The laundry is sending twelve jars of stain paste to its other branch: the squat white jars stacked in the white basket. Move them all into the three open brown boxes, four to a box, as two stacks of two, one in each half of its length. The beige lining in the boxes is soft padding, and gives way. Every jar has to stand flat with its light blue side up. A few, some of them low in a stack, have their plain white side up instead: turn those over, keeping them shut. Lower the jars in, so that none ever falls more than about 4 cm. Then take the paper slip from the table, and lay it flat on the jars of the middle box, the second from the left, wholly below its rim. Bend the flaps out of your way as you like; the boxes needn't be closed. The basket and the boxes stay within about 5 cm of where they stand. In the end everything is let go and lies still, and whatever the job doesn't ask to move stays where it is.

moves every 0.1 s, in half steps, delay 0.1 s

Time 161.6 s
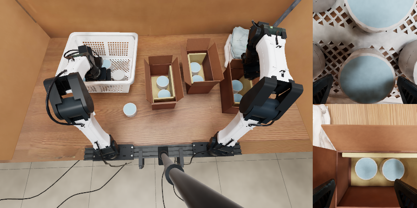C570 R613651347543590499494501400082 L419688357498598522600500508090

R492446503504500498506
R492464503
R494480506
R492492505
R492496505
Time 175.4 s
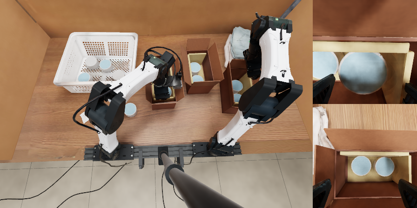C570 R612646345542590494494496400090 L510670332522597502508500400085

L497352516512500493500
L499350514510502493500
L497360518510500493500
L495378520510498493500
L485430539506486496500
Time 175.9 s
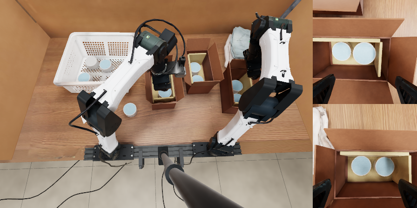C570 R612646345542590494494496400090 L509642331525597505508503400085

L476474558502474498500
L461514571496462502506
L453532575494454504506
L464526559496464504500
L460526559498462502500
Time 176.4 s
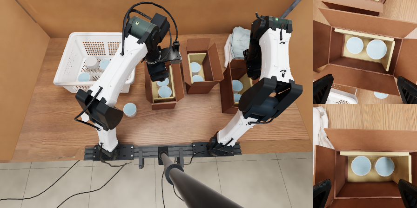C570 R612646345542590494494496400090 L503637341525596512525505403090

L454528561498458502500
L439536570496452502500
L429548567492448505500
L426552565492448503500
L426552563492446503500
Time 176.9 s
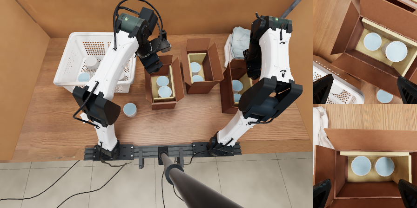C570 R612646345542590494494496400090 L493639352522595521551507414090

L424546559494446502500
L424546557494446502500
L420546556494448500500
L418546554496448500500
L413546550496448500500
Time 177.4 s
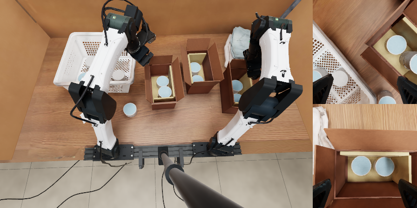C570 R612646345542590494494496400090 L479642364516594530576508435090

L413544546494448500500
L411544542494448498500
L411546542496448498500
L409544541498448498500
L406544535496448498500
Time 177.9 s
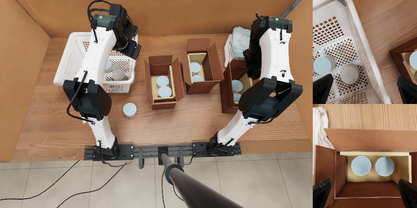C570 R612646345542590494494496400090 L463645372509593536593506463090

L404546531496448498500
L404546529498450498500
L404548525498450498500
L401546521496450496500
L401548519496450496500
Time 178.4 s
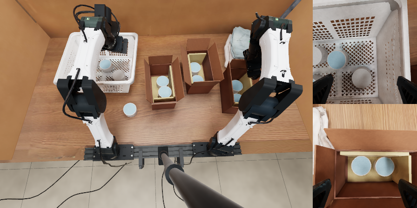C570 R612646345542590494494496400090 L446648378499591542600504493090

L399546517498450496500
L399544513500450496500
L400546509500452496500
L410558506498458496500
L426568503496464498500
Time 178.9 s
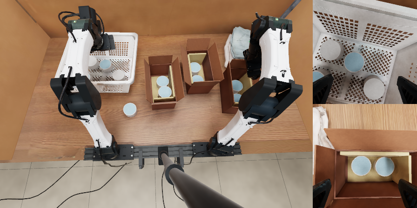C570 R612646345542590494494496400090 L428651381490588546597499523090

L450566500492474499500
L468568496490484499500
L476566498492490501500
L478566496490492501500
L477560494490494501500
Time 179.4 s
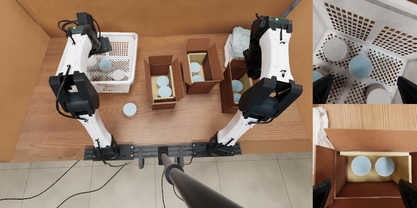C570 R612646345542590494494496400090 L423659382486588545594497534090

L478552498492494501500
L478548496492494501500
L480548495490494501500
L482550495490496501500
L482552495492496503500
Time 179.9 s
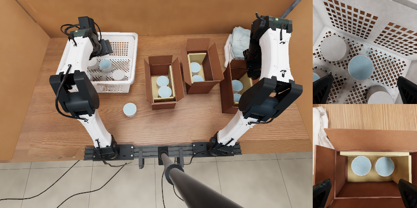C570 R612646345542590494494496400090 L422662382486588545594497535090

L481552493490496503500
L481546491490496501500
L482536495492496503500
L482534495492496503500
L482532495492496503500
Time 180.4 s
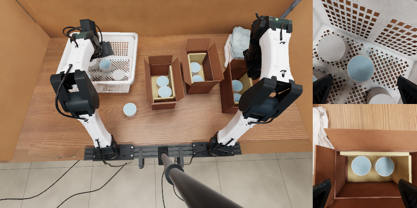C570 R612646345542590494494496400090 L422665382486588545594497535090

L482532495492496503500
L482532495492496501500
L481532493492496501500
L482530495492496501500
L482532495492496501500
L482530495492496501500
L482530495492496503500
L482530495492496503500
L482530495492496501500
L482530495492496501500
R490494507498494500500 L477560494488494501500
R481486511498488500500 L471590490484494499500
R475482516500484502500 L467612486478492500500
R456484529500474504500 L473624482476494498500
R439490538498464506500 L479618485480496499500
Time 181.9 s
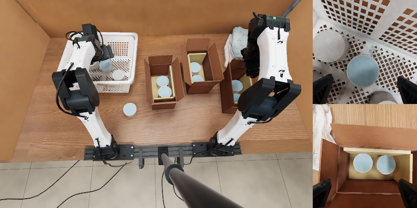C570 R609644347543590496499497400090 L420674382486590541593498536090

R446494534498468506500 L483588487486496499500
R442500534496466506500 L483574485486496501500
R436504535494462506500 L483564487488496501500
R426504537495456508500 L487552491490498501500
R417504540495452508500 L489546491490498501500
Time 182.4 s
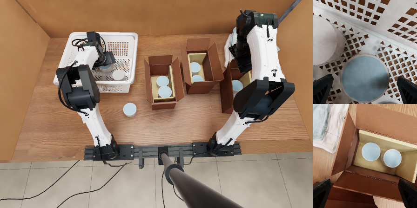C570 R597643352541591504521495402090 L420685381486592537593499537090

R417504540495452508500 L494528494494498500500
R417504540497452508500 L498518496496500502500
R414508536497452508500 L496518496
R414510532494452506500 L494518494
R412506528494452506500 L494518494
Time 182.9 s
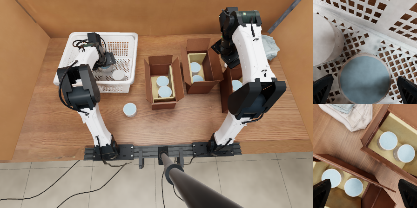C570 R580642358534593515550495414090 L420686381486592537593499537090

R410504526494452506500 L492518495
R409504524496452506500 L492518495
R409508520496452506500 L494518494
R409508516494452506500 L494518494
R409504512496452504500 L494518494
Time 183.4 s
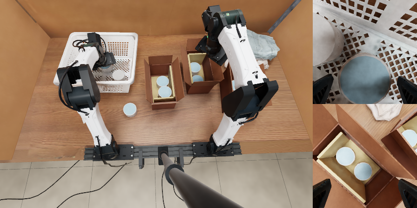C570 R563641360526594524574497433090 L420686381486592537593499537090

R406502509498452504500 L494518494
R406502505498452504500 L492518495
R408498500498454504500 L494518494
R410494498498454506500 L494516494
R410490496500452506500 L494516494
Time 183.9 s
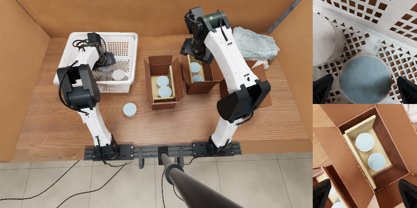C570 R545639360516594530591498458090 L420686381486592537593500537090

R407490493500452506500 L494516494
R407488487502452506500 L496516494
R405484483504452506500 L496516496
R431486489502464506500 L496514496
R435482483502462506500 L496514496
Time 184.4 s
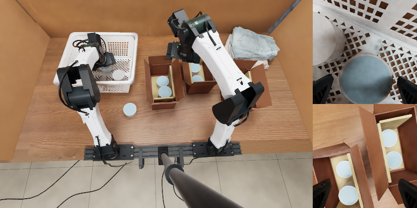C570 R528638357505594534599499486090 L420686381486592536593500537090

R428476479505460508500 L496514496
R434478481505464508500 L496514496
R424472473507460508500 L496514496
R422468469509458509500 L496514496
R432468473509462509500 L496512498
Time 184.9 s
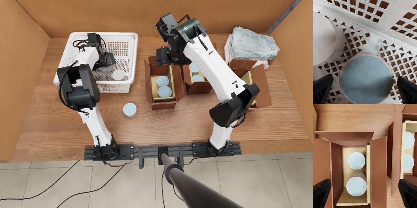C570 R514637352496593535599500511090 L420687381486592536593500537090

R431468465507460510500 L498508498
R429470461507458508500
R435474464505462508500
R431474461505460508500
R429470457507458508500
